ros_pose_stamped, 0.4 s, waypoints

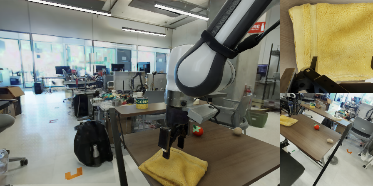R 588 258 59, 1 3 -100, -37 93 2, 89. Camera 246 542 332, 90 -40 -16, -41 -91 2
pose: {position: {x: 0.5877, y: 0.2584, z: 0.0586}, orientation: {x: -0.186, y: 0.982, z: 0.013, w: 0.007}}
gripper: {position: 0.0887}

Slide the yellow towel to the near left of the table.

pose: {position: {x: 0.5897, y: 0.2581, z: 0.0566}, orientation: {x: -0.183, y: 0.983, z: -0.003, w: 0.002}}
gripper: {position: 0.0885}
